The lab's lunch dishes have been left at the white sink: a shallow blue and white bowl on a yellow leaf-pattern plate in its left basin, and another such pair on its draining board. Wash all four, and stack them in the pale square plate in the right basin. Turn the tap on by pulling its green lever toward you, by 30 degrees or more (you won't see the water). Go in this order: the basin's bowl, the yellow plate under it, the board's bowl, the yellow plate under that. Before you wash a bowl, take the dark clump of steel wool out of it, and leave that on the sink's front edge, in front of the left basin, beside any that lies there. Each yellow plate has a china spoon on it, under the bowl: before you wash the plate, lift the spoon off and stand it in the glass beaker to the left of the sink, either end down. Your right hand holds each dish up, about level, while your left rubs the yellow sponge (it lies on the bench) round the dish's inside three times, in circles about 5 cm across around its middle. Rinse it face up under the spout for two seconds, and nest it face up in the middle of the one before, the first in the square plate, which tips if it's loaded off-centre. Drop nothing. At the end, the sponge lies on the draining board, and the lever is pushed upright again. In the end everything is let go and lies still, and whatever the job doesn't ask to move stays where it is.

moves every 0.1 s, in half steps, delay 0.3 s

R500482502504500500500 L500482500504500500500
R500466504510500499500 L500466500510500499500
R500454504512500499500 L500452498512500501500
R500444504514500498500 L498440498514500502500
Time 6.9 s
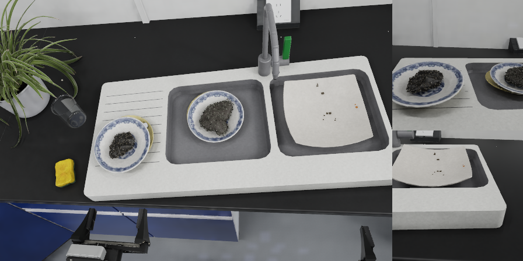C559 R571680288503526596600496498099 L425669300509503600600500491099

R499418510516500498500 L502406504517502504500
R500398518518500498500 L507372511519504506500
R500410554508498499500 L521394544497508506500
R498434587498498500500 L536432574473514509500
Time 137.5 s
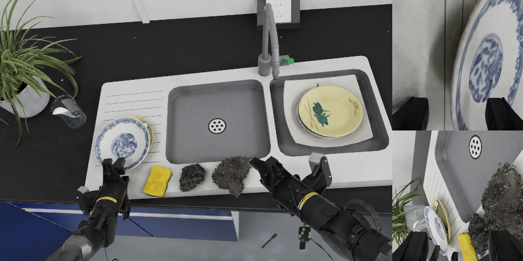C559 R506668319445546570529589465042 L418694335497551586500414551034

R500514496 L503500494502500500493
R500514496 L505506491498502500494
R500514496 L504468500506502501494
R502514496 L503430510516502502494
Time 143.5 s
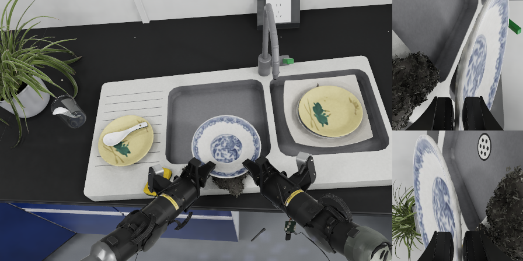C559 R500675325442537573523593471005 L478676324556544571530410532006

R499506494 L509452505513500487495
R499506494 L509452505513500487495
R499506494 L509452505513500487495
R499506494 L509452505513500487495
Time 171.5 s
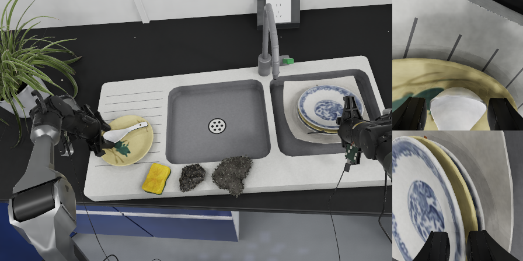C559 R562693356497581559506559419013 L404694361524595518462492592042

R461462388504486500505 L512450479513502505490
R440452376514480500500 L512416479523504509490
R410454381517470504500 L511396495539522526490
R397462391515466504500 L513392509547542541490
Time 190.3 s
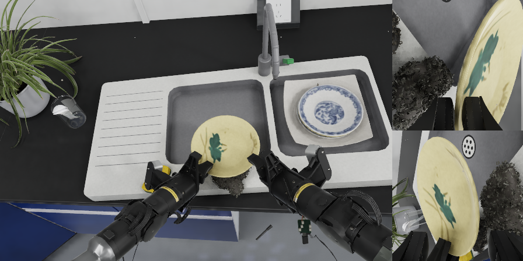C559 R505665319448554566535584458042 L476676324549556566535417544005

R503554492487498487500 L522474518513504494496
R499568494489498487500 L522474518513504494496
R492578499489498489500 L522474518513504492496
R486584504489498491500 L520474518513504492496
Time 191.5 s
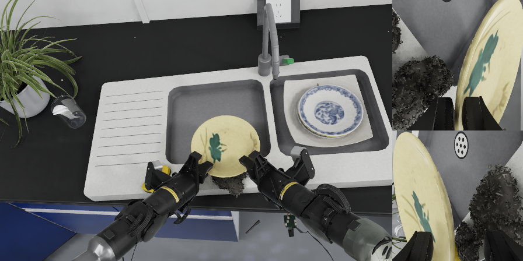C559 R500677325447553566534585460027 L476676324549557566535418544005

R506544479487498489495 L521470522515502492496
R506544479487498489495 L521470522515502492496
R506544481487498489495 L520470520515502492496
R508544481487498489495 L520470520515502492496
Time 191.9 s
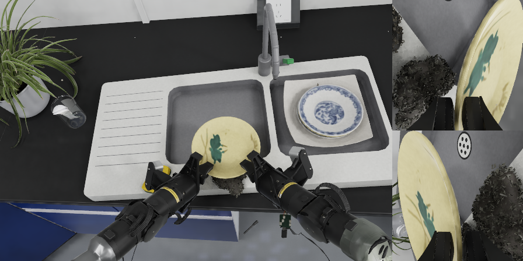C559 R499677325447551567533586461005 L476677324549557566537418544005

R506544481487498489495 L521468522515502492496
R506544481487498489495 L521468522515502492496
R500526486491498493495 L516486516510502497540
R497508490496496498495 L511502511504502500540
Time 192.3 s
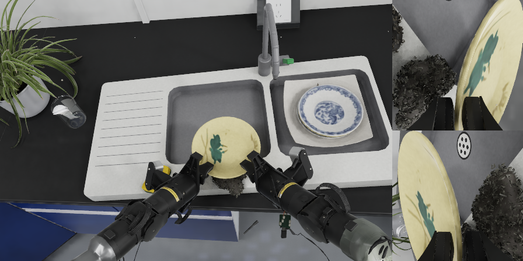C559 R499677325447551567533586461005 L476677324549557565537418544005

R497508490 L511502511504502502529
R497506490 L511502511506502501510
R499506492 L502492498506502501500
R501506494 L494482487506502499500
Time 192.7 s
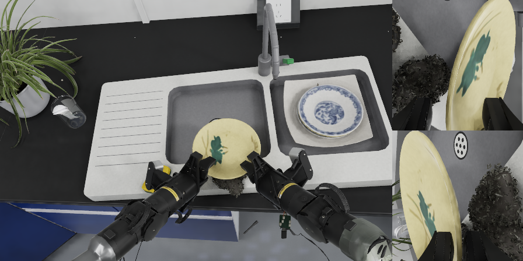C559 R499678325447552567533585460005 L477676324550557566536418544039

R501506494 L467470475509506513500
R501506494 L445464472511510527500
R502506496 L423490494515526563512
R502506496 L414516520518542591512
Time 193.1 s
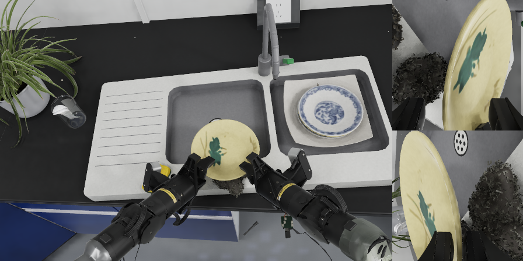C559 R498678325446552566534585460005 L476675322550556566536417544044

R501506494 L409528536518560605514
R501506494 L408530538511568603509
R502506496 L406538539507576598513
R502506496 L403540537504582592509
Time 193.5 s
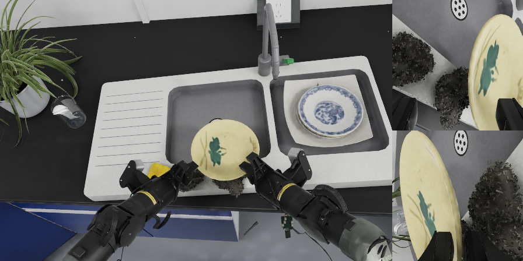C559 R498678325446552566534585460005 L461672319539567563567433530058

R502504496 L409554534505580582511
R502506496 L415564532508576572508
R502506496 L444566524505550546500
R502506496 L474566517501528524500
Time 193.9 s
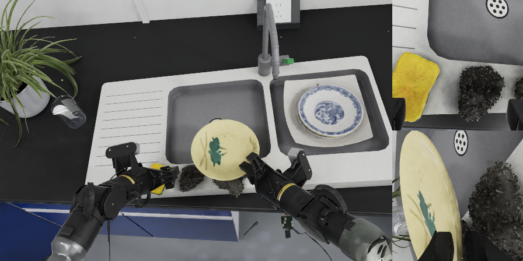C559 R498678325446552566534585460005 L444675324524581553597477492073

R501506494 L493548513499510508500
R502506496 L499530512
R502504496 L499520512
R502506496 L499518512
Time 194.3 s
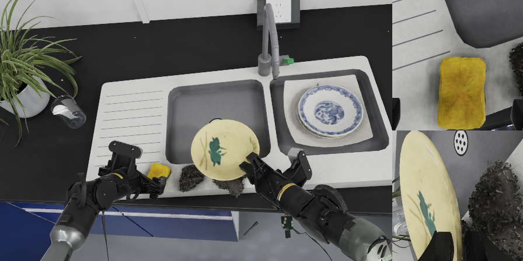C559 R498678325446552566534585460005 L435683327518585550593502464079

R502506496 L501518510
R502504496 L501518510
R502506496 L501518510
R502506496 L499518510
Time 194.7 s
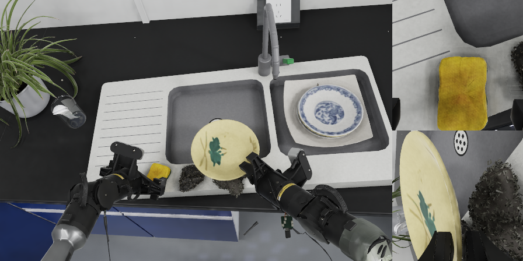C559 R498678325446552566534585460005 L435683327518585550593502463079

R502504496 L501518510
R502504496 L501518510
R502506496 L501518510
R502504496 L501518510
R502506496 L501518510
R502506496 L499518510
R502504496 L499518510
R502504496 L501518510
R502504496 L501518510
R502506496 L501518510
R502506496 L499518510
R502504496 L499518510
R502504496 L501518510
R502504496 L501518510
R502504496 L501518510
R502504496 L501518510
R502504496 L501518510
L499518510
L499518510
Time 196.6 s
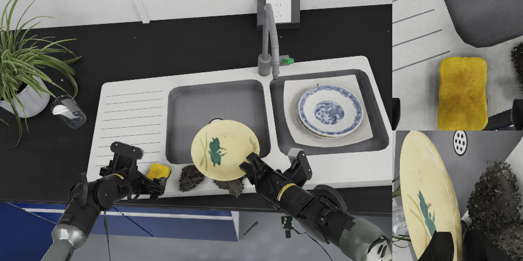C559 R499678324446553566534585460005 L435683327518585550593502463079

L501518510
L505534509
L509550509494500499500
L511572513494502499500
L518586514494502499500
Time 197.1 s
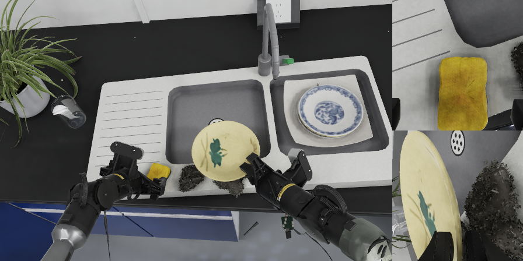C559 R499678324446553565535585459005 L435683327518585550593502463079

L513578513496502500491
L509566509496500502491
L505542508498500502465
L505528506498502500470
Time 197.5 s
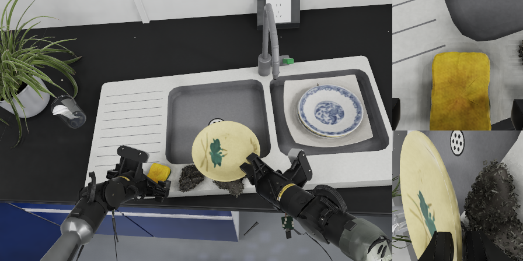C559 R499679324446553565535584459005 L436693328519586548593501463077

L504520504498502500483
L502520502
L500520502
L500518502
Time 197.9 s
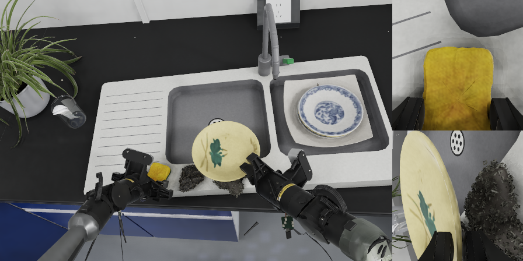C559 R499679324446554565535584459005 L437697328519586548593501463045

L500518502496498500506
L500518502
L500518502
L500518502
L503494506498504500500
L503470510502508500500
L511426511502520498500
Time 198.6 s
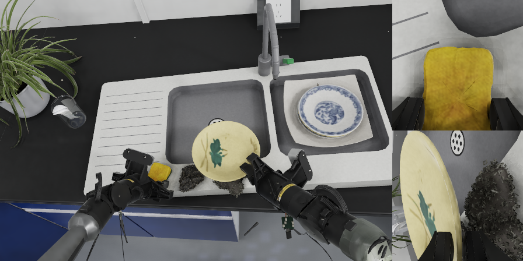C559 R499678324446553565535585459005 L437697328519585548593501462045

L517390510504530498500
L535362510504544496500
L549356509501554494500
L594380512501568494500
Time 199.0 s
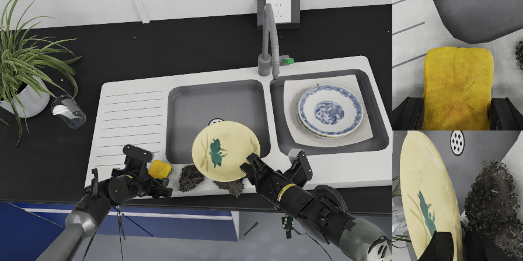C559 R499678324446553565535585459005 L438692330522586547590500457045

L630404514501580494500
L661450518501582492500
L675478521501582492500
L667490520503574490500
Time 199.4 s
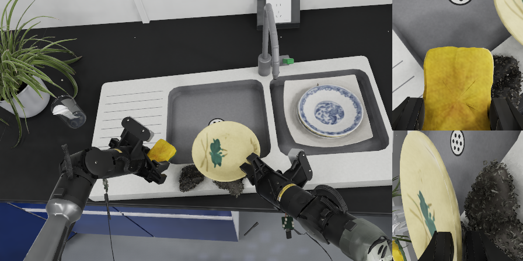C559 R499678324446553565535585459005 L447670334537584540573501432045

L655490515505566487500
L617484505503550488500
L584480497501536488500
L549476491499522490500
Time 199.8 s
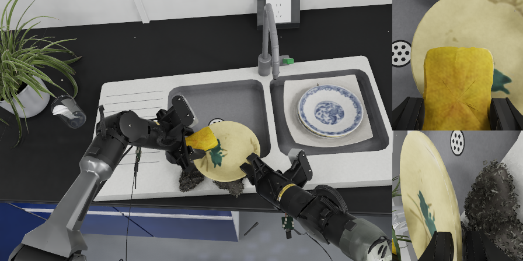C559 R499678324446553565535585459005 L472668341552583521537501407045

L529474487499512490500
L518472484499508490500
L516472482499506490500
L516472482499506490500
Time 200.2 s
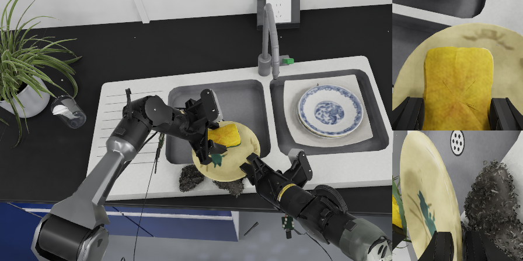C559 R499678324446553565535585459005 L484669344556582513521501402045

L516472482499504492500
L514472482499504492500
L514472482499504492500
L514472484499504492500
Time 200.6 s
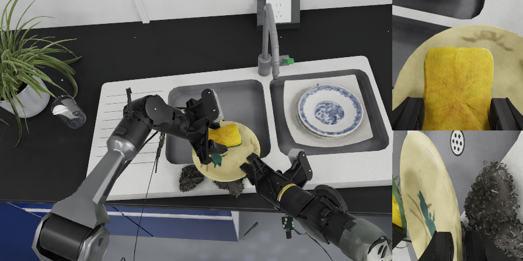C559 R499678324446553565535585459005 L484669344556582512520501402045

L514472484499504492500
L514472484499504492500
L514474482499504492500
L514474482499504492500
L512476485499504492500
L511476487499504492500
L511476487499504492500
L509476487499504492500
L509476489501502494500
L509478489501502494500
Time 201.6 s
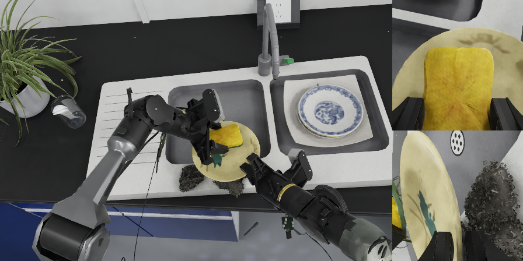C559 R499678324446553565535585459005 L485669343557581511519500402045

L509478489501502494500
L509478489501504494500
L509478489501504494500
L509478489501504494500
L509478489501502494500
L509478489501502494500
L507480489501502494500
L507480491499502494500
L507480491
L505482491
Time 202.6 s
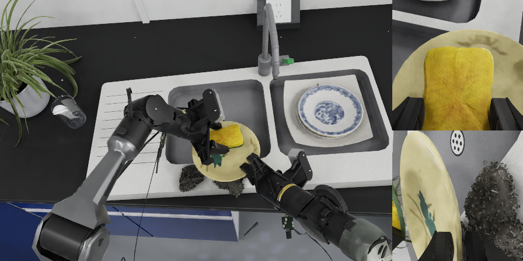C559 R499678324446553565535585459005 L485669343557581511519500402045

L505484491
L505484491
L505484491
L511512487500512498500
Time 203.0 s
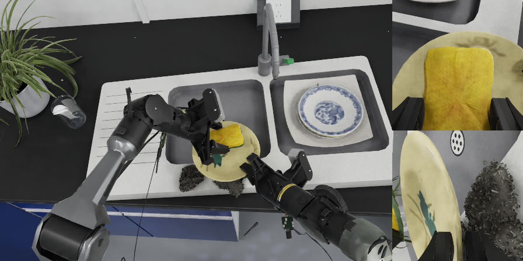C559 R499678324446553565535585459005 L485668343558581511519500402045

L514538482498522500500
L518558482498530502500
L520574482496532502500
L499558508502522500500
L478538537510510497500
R498496500 L456512519508504497500
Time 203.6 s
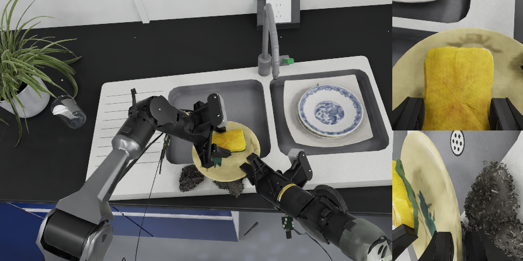C559 R499678324446553565535585459005 L487673342558581506508501400045

R496490502504500504495 L437500493500500500500
R496490504504500504495 L445500454490502501500
R497488506505502506495 L458502432486502502500
R499488508503502506495 L490508427484502502500
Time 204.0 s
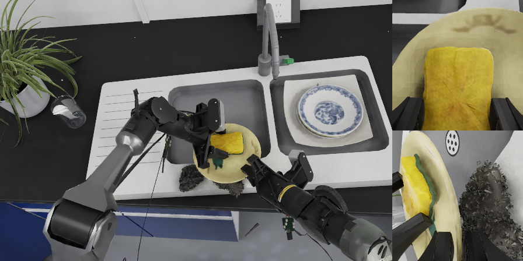C559 R499680323447555564536583459005 L485678345559580504501505400045

R499486508505502506495 L518512428484502502500
R499486508503504508495 L547516449486500502500
R499486510505504506495 L567518468488500501500
R499484510505504508495 L566512501496500498500
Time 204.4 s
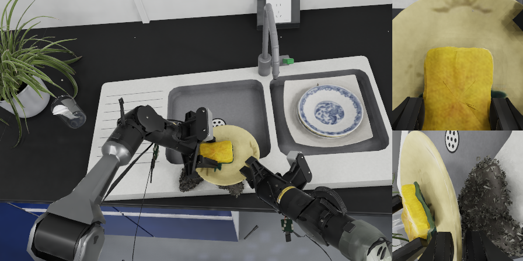C559 R499680323446555564537583459005 L479678339559581503501503400045

R499482508505502508495 L561510527500498498500
R497482508505502508495 L536506548504498498500
R495480511507502507495 L511504561506498497500
R495478511509500505495 L478502555506500499500
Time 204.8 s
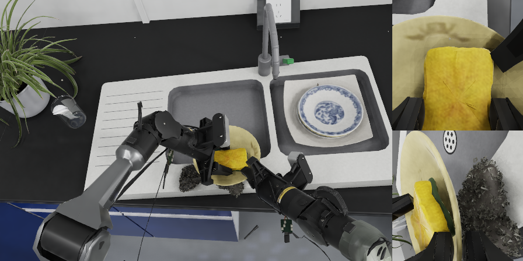C559 R499681323447556564537583458005 L489679335559581500500500400045

R495478511509500505495 L453502545
R497480508509500505495 L433500513
R497480508509500505495 L424496488
R497482508507500505495 L437498457492502503500
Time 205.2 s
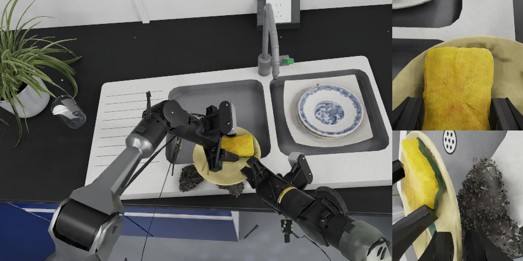C559 R499680323447555564536583458005 L491679343560580504501504400045

R497480508507500505495 L447500436486502504500
R497480510507502505495 L480506426482502502500
R499482510507502505495 L508510423484502502500
R499482510507502507495 L536516442486502502500
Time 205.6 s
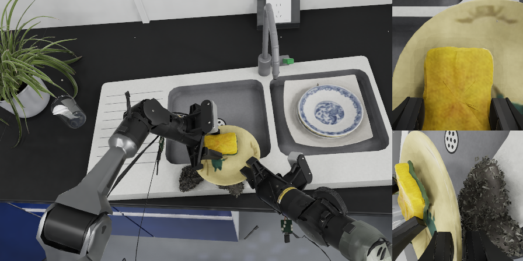C559 R499680323446555564536584459005 L481678343559580505501505400045

R499482510505502508495 L560520459486502502500
R499482508505502508495 L565514491492500501500
R499480510505502508495 L566512515498500498500
R499480510505504508495 L541508544504498498500
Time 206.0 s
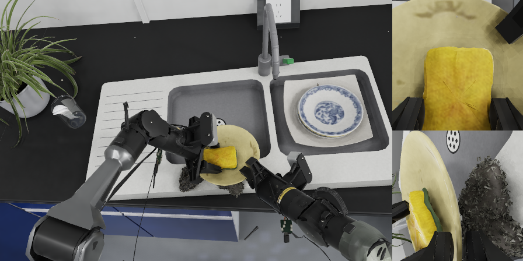C559 R499680323446554564537584460005 L483678334559581500500500400045

R497478510507502507495 L523506560508498497500
R497476510507502507495 L490504557506498497500
R495476511509500507495 L466502552506500499500
R495476509509500507495 L439500527
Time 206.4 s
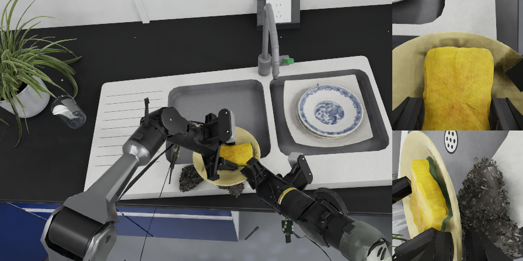C559 R499681322446555564536584459005 L491679337559581501500501400045

R495476509509500505495 L426496500
R497478508507500505495 L430498470492502503500
R497478508507500507495 L440500446486502504500
R497478510507502507495 L470506429482502504500
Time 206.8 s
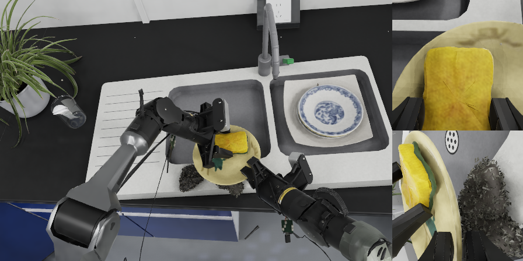C559 R499680323446554565536584459005 L487679345560580505501506400045

R497478510507502507495 L495510420482502504500
R499480510507502507495 L525518433484502504500
R499478510505504509495 L548526442484502504500
R499480510505504509495 L562520477490500501500
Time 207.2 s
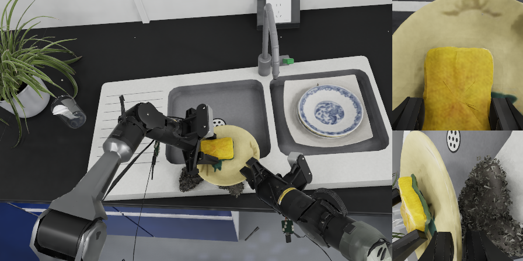C559 R499680322446554565537584461005 L480677340559580503501503400045

R497478510505504509495 L567512505496500498500
R497476510507502509495 L548508537502498498500
R497474512507502509495 L534506555506498497500
R495474513509502507495 L500504558506498499500
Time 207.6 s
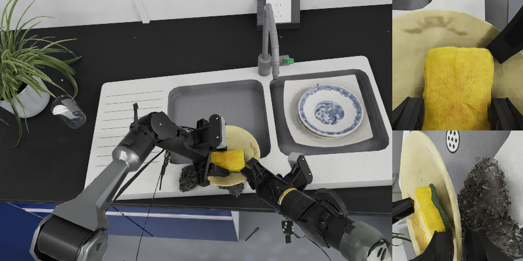C559 R499681322446554565536584460005 L487679333559581499500499400045

R495474511509502507495 L476504555506500499500
R495474511509500507495 L447500534
R495476509509500507495 L427498512
R493476509509500507495 L428500482496502502500
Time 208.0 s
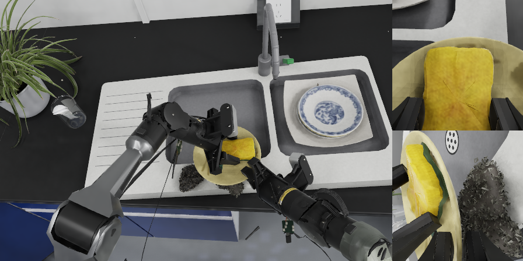C559 R499680323446554565535584459005 L492679341560580503500503400045

R495476509509500507495 L433500455490502503500
R497476510507500507495 L458504432486502504500
R499478510507502507495 L481510420480502504500
R499478512507504507495 L514514428482502504500
